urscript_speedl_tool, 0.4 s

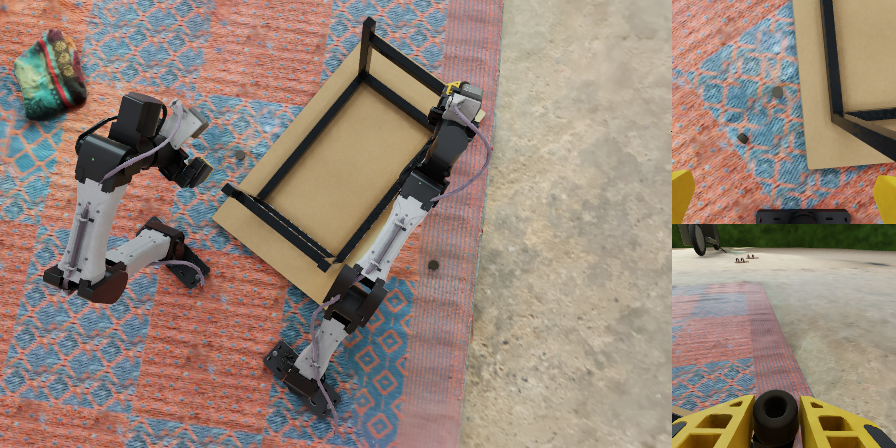R 264 1068 471, 35 10 93, 94 0 -35, 23. L -294 1069 344, 33 89 32, 72 -2 -70, 94. Camera 1366, 0 98 18, 100 0 0

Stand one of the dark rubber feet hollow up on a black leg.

speedl(in_tool([0.001, -0.001, 0.003, 0.00, 0.01, 0.00]), a=5) # right
rq_move(213) # right
speedl(in_tool([0.000, 0.000, 0.000, 0.00, 0.00, 0.00]), a=5) # left
rq_move(0) # left
